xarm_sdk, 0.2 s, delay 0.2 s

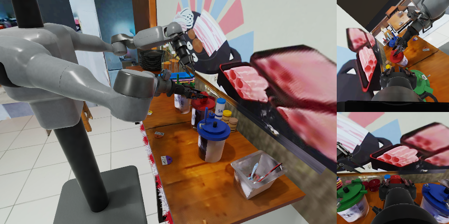R 662 -88 211, 94 -4 -33, -4 -100 0, 48. L 662 57 265, 16 -69 -71, -80 33 -50, 22. Camera 266 -771 590, 25 81 -53, 96 -29 -1
right.set_servo_cartesian([661.8, -87.9, 211.4, -179.2, -70.9, -3.0])
right.set_gripper_position(455)
left.set_servo_cartesian([662.5, 57.4, 264.8, -144.7, -30.2, -131.9])
left.set_gripper_position(208)

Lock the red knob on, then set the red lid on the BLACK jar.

right.set_servo_cartesian([663.4, -87.9, 204.1, -179.3, -71.0, -2.9])
right.set_gripper_position(42)
left.set_servo_cartesian([662.5, 57.4, 264.8, -144.7, -30.1, -132.0])
left.set_gripper_position(215)
